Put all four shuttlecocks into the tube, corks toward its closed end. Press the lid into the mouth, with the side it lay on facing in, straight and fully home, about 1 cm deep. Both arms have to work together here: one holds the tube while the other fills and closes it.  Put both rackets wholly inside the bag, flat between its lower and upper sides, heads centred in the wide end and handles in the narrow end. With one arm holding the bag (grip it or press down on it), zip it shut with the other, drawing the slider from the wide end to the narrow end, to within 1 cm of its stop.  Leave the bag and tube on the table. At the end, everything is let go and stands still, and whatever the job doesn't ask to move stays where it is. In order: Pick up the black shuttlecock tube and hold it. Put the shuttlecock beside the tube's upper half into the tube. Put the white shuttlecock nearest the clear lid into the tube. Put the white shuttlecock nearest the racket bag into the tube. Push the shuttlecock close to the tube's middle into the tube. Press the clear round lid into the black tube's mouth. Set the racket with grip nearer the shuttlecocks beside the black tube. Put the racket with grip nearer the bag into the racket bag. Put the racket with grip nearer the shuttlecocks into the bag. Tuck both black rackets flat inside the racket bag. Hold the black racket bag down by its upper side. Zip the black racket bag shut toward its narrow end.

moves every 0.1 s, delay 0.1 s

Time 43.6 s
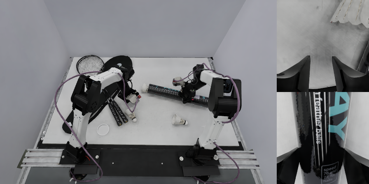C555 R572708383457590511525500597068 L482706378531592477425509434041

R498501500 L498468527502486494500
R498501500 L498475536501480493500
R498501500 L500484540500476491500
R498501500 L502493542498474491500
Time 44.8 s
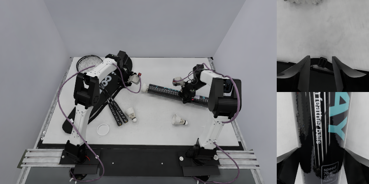C555 R572708383457590511525500597068 L481701405547588499463519409041

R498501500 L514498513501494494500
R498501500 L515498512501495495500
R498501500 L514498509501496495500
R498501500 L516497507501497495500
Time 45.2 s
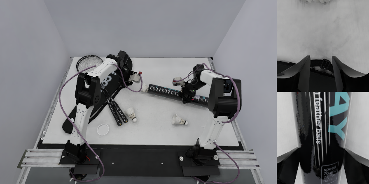C555 R572708383457590511525500597068 L482703407547588501467519408041

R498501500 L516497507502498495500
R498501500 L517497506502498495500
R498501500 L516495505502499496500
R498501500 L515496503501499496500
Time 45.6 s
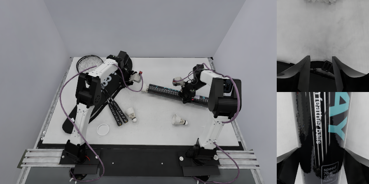C555 R572708383457590511525500597068 L483704409548588503470520407041

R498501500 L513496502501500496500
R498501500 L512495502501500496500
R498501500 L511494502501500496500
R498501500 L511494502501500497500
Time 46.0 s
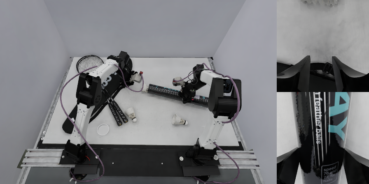C555 R572708383457590511525500597068 L484704409549587503470520407041

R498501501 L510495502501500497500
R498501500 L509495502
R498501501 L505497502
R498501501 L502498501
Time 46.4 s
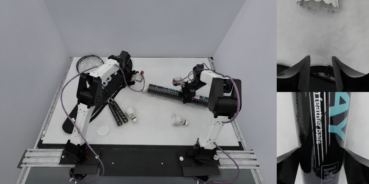C555 R572708383457590511525500597068 L486703409550586503470521407041

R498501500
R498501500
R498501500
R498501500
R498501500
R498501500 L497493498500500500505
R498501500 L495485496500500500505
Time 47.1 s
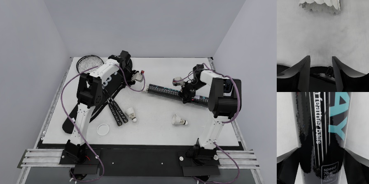C555 R572708383457590511525500597068 L487703409551586504470522407042

R498501500 L493474486499503501514
R498501500 L492463476499506502511
R498501501 L495462463498511504512
R498501500 L498460454500516505505
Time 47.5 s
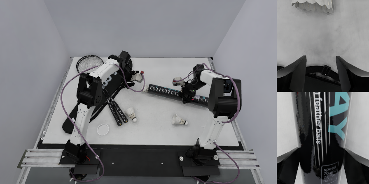C555 R572708383457590511525500597068 L485701405549587499468517407057

R498501501 L499466457500516504500
R498501501 L500478451499519506500
R498501500 L498487449497520508500
R497501500 L495493453497517508500
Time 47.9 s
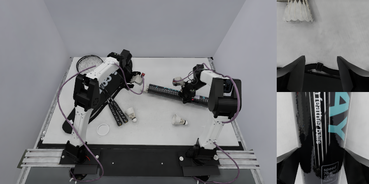C555 R572708383457590511525500597068 L487694396547588493455517412059

R497501501 L495490451497519509508
R498501500 L494486450499520509508
R498501500 L492485456500518508506
R498501500 L491486452499519509505
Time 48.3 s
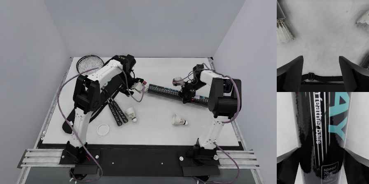C555 R572708383457590511525500597068 L489694381539590480438510422067

R498501501 L490487453499519509500
R498501500 L489489456499517510500
R498501501 L489490458499516509500
R498501501 L488489464499514509500
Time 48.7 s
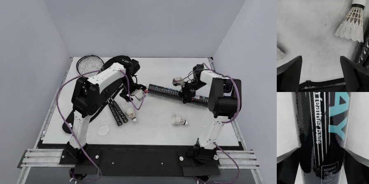C555 R572708383457590511525500597068 L491693370531591473426506433071

R498501500 L487490468499513508500
R498501500 L486490472499511507500
R498501500 L485491475499510507500
R497501501 L485491478500508506500
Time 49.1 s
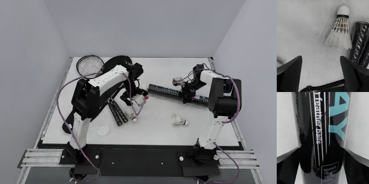C555 R572708383457590511525500597068 L491692364526592469420502439071

R497501501 L486491481500507506505
R498501501 L486491481500507506505
R498501500 L487491481500507506500
R498501501 L487491481500507506500
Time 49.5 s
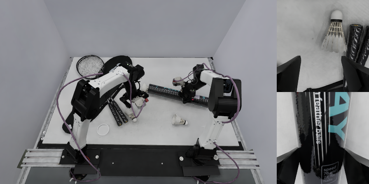C555 R572708383457590511525500597068 L491692361523592468418501443075

R497501501 L486491483500506505500
R497501501 L485490486500505505500
R498501501 L485491489500504505500
R498501500 L485491490500504505500
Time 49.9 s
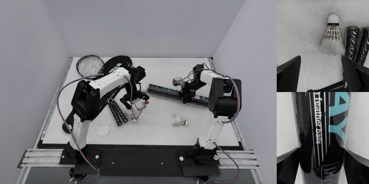C555 R572708383457590511525500597068 L492692359521592467416499446076

R498501501 L486491491501503504500
R498501500 L486491491501503504500
R498501501 L488492492501503503500
R497501501 L492495494500502503500
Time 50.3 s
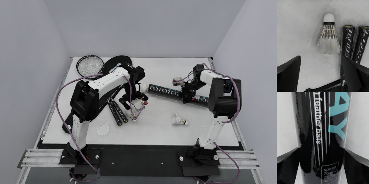C555 R572708383457590511525500597068 L489690357518593467415498447076

R497501501 L495499497
R497501501 L498503498
R498501501 L500504500
R498501501 L501503501
